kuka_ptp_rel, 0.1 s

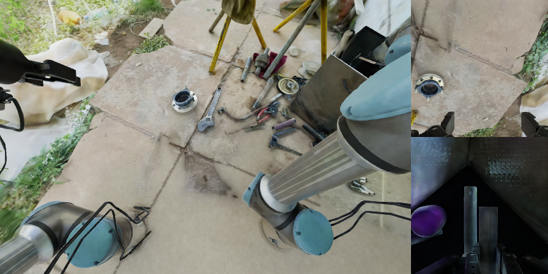R joints 46 -76 93 -108 -86 -38, 520 -601 190, 5 5 -100, 12 99 6, 25. L joints 72 -125 112 -102 -83 -15, 375 359 407, 45 -1 -89, 2 100 0, 88. Camera 64 11 736, 41 -4 -91, -4 -100 2

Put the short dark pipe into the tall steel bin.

R: PTP_REL {A1 0.01, A2 0.03, A3 0.07, A4 -0.13, A5 0.02, A6 -0.02}
R: GRIP(40.1)
